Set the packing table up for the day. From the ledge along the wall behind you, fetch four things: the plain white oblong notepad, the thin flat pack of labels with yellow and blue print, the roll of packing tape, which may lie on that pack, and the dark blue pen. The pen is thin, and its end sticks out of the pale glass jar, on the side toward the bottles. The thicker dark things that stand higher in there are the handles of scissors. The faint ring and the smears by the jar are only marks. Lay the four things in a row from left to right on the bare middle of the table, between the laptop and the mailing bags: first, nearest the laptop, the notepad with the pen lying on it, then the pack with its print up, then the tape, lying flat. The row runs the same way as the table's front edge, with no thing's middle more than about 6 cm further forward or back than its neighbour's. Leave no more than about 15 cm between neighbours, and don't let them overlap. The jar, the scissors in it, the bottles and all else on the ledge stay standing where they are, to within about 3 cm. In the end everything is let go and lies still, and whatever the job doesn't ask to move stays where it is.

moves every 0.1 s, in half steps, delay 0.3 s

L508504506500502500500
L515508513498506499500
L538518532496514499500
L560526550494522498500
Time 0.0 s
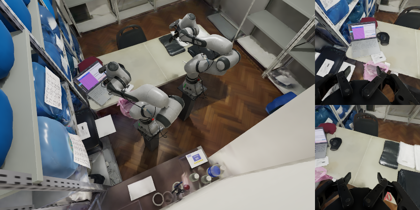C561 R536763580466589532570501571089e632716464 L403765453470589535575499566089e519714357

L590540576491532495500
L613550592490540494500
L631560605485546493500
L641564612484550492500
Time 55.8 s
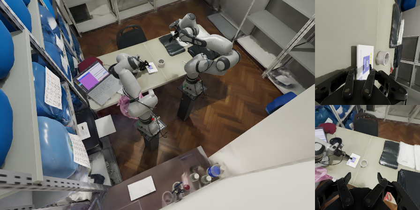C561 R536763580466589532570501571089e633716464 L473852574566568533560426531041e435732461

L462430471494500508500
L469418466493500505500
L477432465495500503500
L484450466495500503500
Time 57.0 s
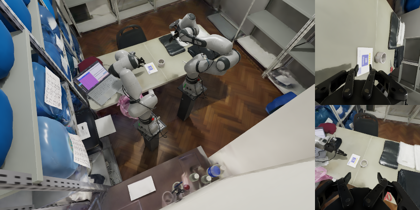C561 R536763580466589532570501571089e633716464 L461838571561573533565431533042e437720454

L500498494
hold
hold
hold
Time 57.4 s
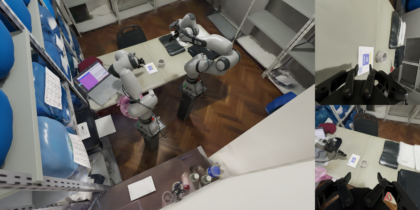C561 R536763580466589532570501571089e633716464 L461839569561573532565432534042e437720454

hold
hold
hold
L506502492499504502500
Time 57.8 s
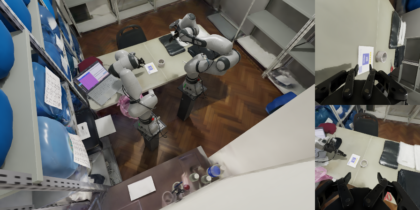C561 R536763580466589532570501571089e633716464 L461839569561573532565432534042e437719454

L511500483499508502500
L527498455496516505500
L539496431496524507500
L559492395495536512500
L575488367497546513500
L588486345496554515500
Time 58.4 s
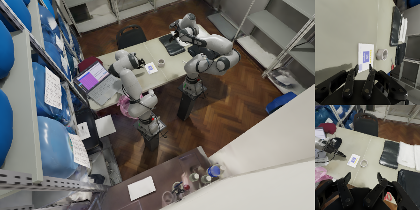C561 R536763580466589532570501571089e633716464 L463839567561574529566432532042e438719454

L593484333497560516500
L594484326497562516500
L592482324499562517500
L589482322499564517500
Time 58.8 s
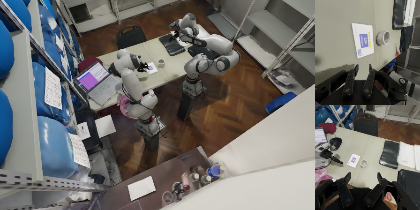C561 R536763580466589532570501571089e633716464 L474839547562578510575437520042e443711448

L588482323500564516500
L585482324498564514504
L584482325500564513500
L583484327500566513513
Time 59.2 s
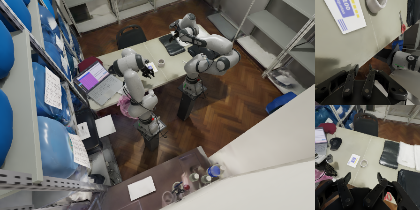C561 R536763580466589532570501571089e633716464 L487838524557581490582443501042e450702442

L581484328500568513509
L579484328500568513513
L576484331501570511500
L573484332501570511500
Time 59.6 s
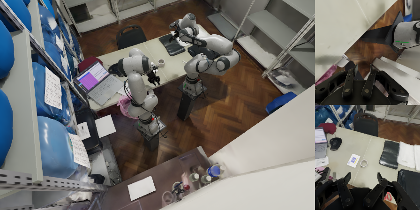C561 R536763580466589532570501571089e633716464 L500836497546583470582447478046e461695433

L570486332501570511500
L567486332501572508500
L569486333502570507500
L569486333502570504500
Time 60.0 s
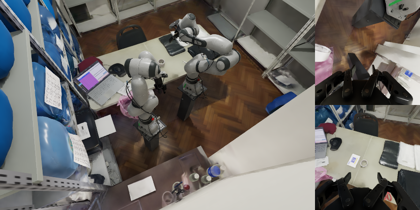C561 R536763580466589532570501571089e633716464 L514835467526584452573450453060e475690421

L569488333503570503500e554498370
L563490331502570501500e538504367
L562490330501570498500
L554492326501570496500
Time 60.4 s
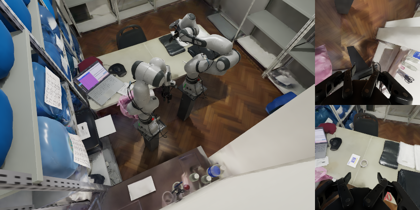C561 R536763580466589532570501571089e633716464 L523834439502583444556452432060e486688406

L547494323501568496500
L535496321502566494500
L525498317502566491500
L512500317502564488500
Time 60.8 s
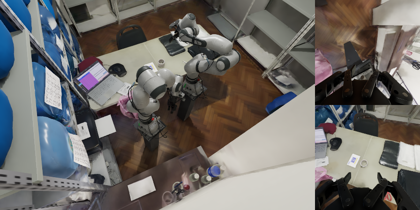C561 R536763580466589532570501571089e633716464 L530833415482581444537453420060e490688392

L505504316502562486500
L494508315500558482500
L486510314498556480500
L476512313496554476500
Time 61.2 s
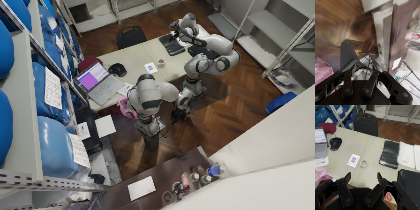C561 R536763580466589532570501571089e633716464 L532833384463581455508454412060e485690374

L468514314496552473500
L462516315494548466500
L459518315494548464500
L451518316492544460500
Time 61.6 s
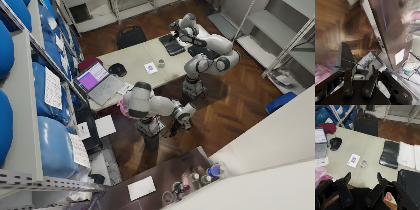C561 R536763580466589532570501571089e633716464 L527835357456583465482454413060e473693364

L444518315490542455500
L438514312487540453500
L431510312486540452500
L422506312484538447500
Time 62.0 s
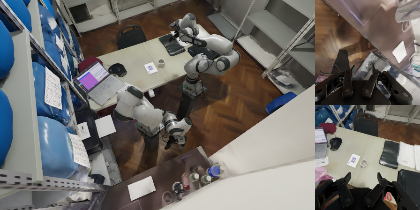C561 R536763580466589532570501571089e633716464 L517838331461588473458457420060e456697360

L417504313481536448500
L408502314478532445500
L401502316477532444500
L394500318472530443500
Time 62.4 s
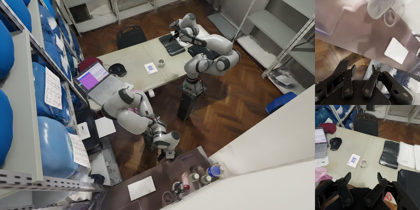C561 R536763580466589532570501571089e633716464 L506840307476594474435465433060e439701363

L389502321471530442500
L393502335469528443500e371622520
L400504346470526446500e378634518
L416504367472524453500
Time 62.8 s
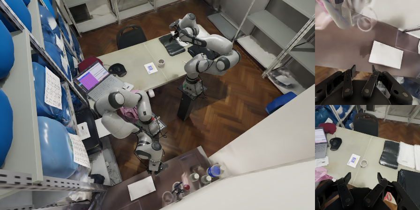C561 R536763580466589532570501571089e633716464 L490841283496594467418478447060e424709367

L430504384475520458500
L449502408480516468500
L461498428482512477500
L471494447486508486500
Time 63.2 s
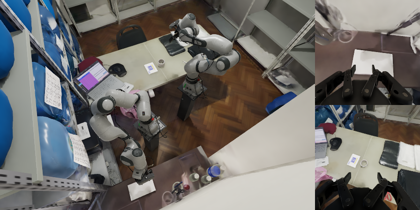C561 R536763580466589532570501571089e633716464 L476842264513589455409492459060e409723370

L477492462489506491500
L478492471491504495500
L475492474491504498500
L474492475493504499500
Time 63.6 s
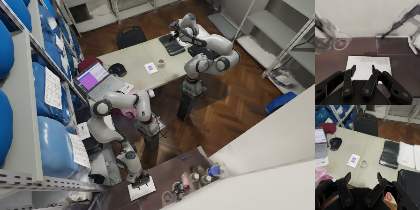C561 R536763580466589532570501571089e633716464 L473843257520585451407500463060e402734371

L472492477493504499500
L477494481493504499500
L483498489
L493500496
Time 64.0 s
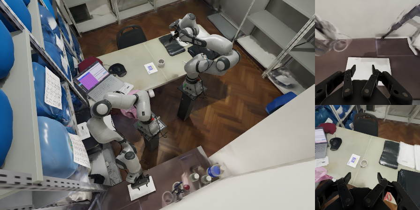C561 R536763580466589532570501571089e633716464 L472843256521583449407501464060e402735371

hold
hold
hold
L504502493
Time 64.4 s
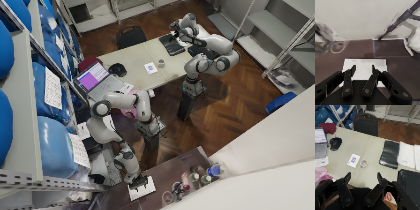C561 R536763580466589532570501571089e633716464 L470843254521582446406501465060e402735371

L507504485
L513508466
L518514450
L524520437
L528526429
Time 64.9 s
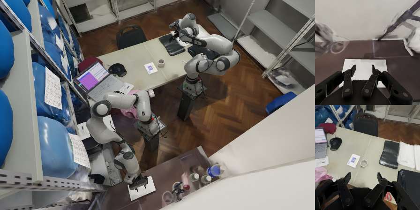C561 R536763580466589532570501571089e633716464 L470842253521582446406501465060e402736370

L526530428
L525530430
L519528443506502500500
L515524458506502500500
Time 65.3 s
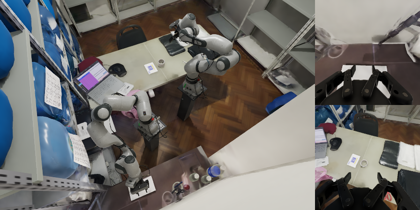C561 R536763580466589532570501571089e633716464 L473843245520581445407499464060e404738363

L508518475
L500514487
L498520496
L497526500
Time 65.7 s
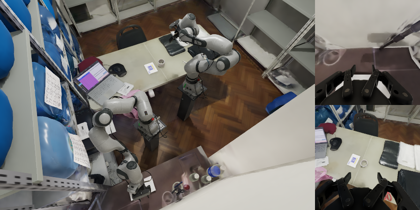C561 R536763580466589532570501571089e633716464 L476846237520581445406500465060e406742357

L499536502
L500542500
L501544498
L501544496
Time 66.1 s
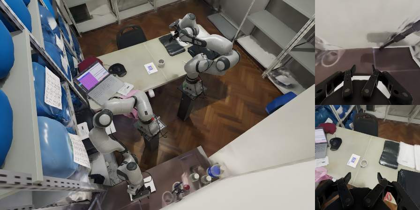C561 R536763580466589532570501571089e633716464 L476847236520581445406501466060e406744356

L502540494
L502536494
L502526494
L502518494
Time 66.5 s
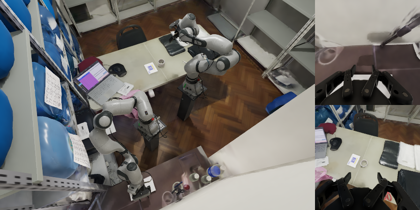C561 R536763580466589532570501571089e633716464 L475852237521582446406501466060e405747355

L501510493
L501508493
L496508505505500504500
L493508515507498504500
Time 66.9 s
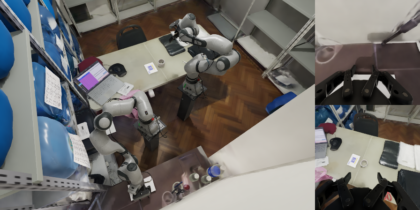C561 R536763580466589532570501571089e633716464 L476855237521582446406501465060e405749354

L486508535512498505500
L479506556518498507500
L475504570524496512500
L470502579530494514500
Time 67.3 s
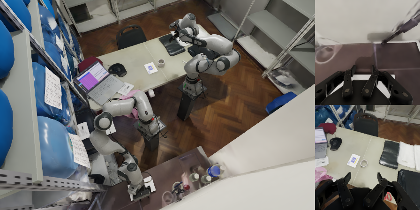C561 R536763580466589532570501571089e633716464 L475856237521582447406501465060e405750354

L470498579533494517500
L471498578536494520500
L473500579536492520500
L474502580537492521500
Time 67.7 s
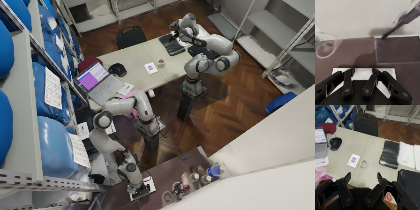C561 R536763580466589532570501571089e633716464 L474857242520586453406503465060e405747356

L476502579536492520500
L476500579537492518500
L477500577537492518500
L475500576538492516500
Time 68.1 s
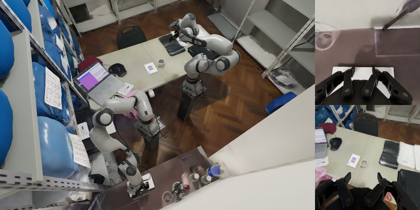C561 R536763580466589532570501571089e633716464 L470857250514594468406502465060e407739356

L480500567532492514500
L485500558527494512500
L491500545519494508500
L494500539513494506500
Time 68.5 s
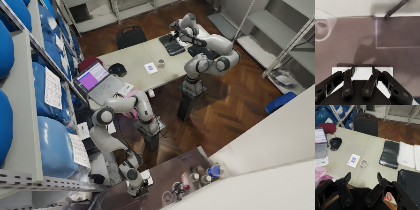C561 R536763580466589532570501571089e633716464 L467858256507598483407501464060e409735356

L496498533512494505500
L497498531510494503500
L497498531510494503500
L497498531510494503500
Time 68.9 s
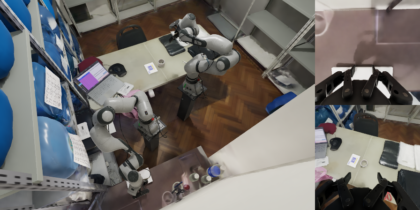C561 R536763580466589532570501571089e633716464 L466858259505599488407500464060e410734356

L497498529509496502500
L498498522506498502500
L498498512
L499498504
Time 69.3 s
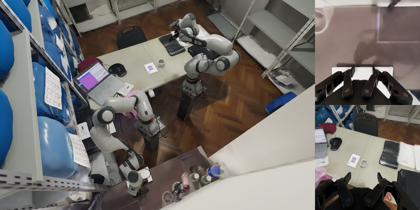C561 R536763580466589532570501571089e633716464 L466858261504599491407500462060e410733356

hold
hold
hold
hold
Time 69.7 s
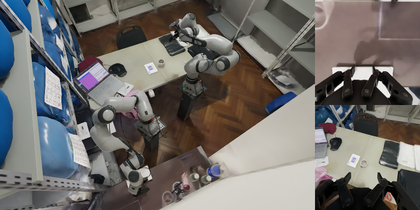C561 R536763580466589532570501571089e633716464 L466858263503600493408500461060e411732356

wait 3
L503500497
L504500498
L505490497
L504480495
L504452495498498499500
L501428498497496500500
L493434512485478506500
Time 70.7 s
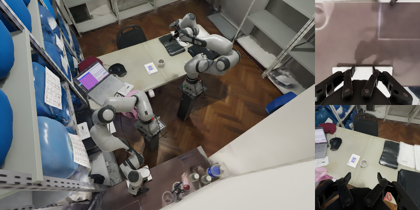C561 R536763580466589532570501571089e633716464 L466857263503600492408500462060e411731357

L483448527474462512500
L475472542463446516500
L475486549456438518500
L476492553455434517500
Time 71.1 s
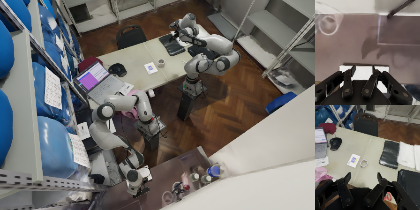C561 R536763580466589532570501571089e633716464 L467849261505599490409501459060e410729360

L481490554453432516500
L483492554453430516500
L483492554453430516500
L486492554454430514500
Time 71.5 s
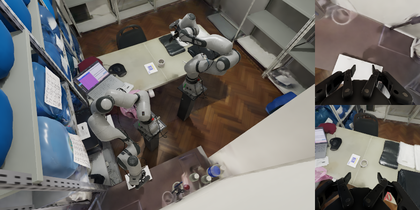C561 R536763580466589532570501571089e633716464 L463845266503596472424483437060e408724371

L489492553454430514500
L492492550454428514500
L496494549454428511500
L500494547454428508500
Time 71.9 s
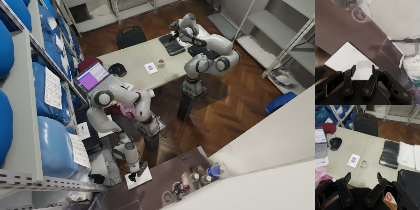C561 R536763580466589532570501571089e633716464 L459843274509585449456457421060e404723385

L502494544452428507500
L500492537454430506495
L500494531454434506495
L501512524459442502500e460620542
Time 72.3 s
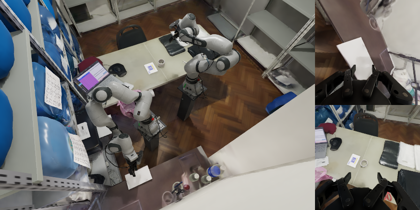C561 R536763580466589532570501571089e633716464 L456842282521575437490438423060e400728397

L502532520465450502500
L508554512476466498500
L513564503483480496500
L520568498490488494500
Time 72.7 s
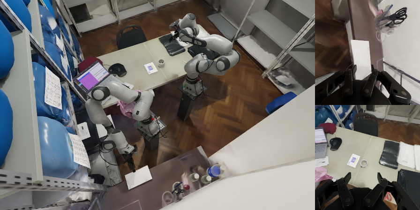C561 R536763580466589532570501571089e633716464 L454841288538564433516424437054e396739406

L521570497494490492500
L521562497495492493500
L517556499497492495500
L516540500497494495500
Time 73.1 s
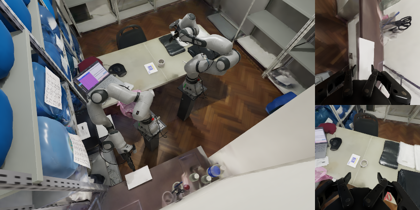C561 R536763580466589532570501571089e633716464 L453849290543559432522420444054e393751408

L514528502498494496500
L513520503498494496500
L512516505500494497500
L510516506500494497500
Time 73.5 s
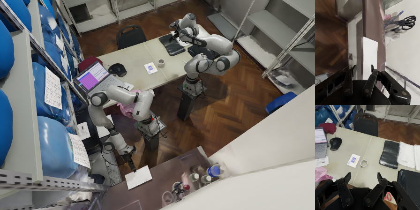C561 R536763580466589532570501571089e633716464 L454854289544558431522419446054e391758407

L512516507500494497500
L512514507500494497500
L510508503
L504502501
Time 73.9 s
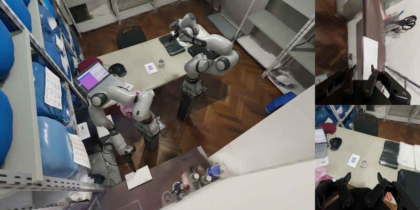C561 R536763580466589532570501571089e633716464 L454855289544558431522419446054e391759407

L503500500
hold
hold
hold
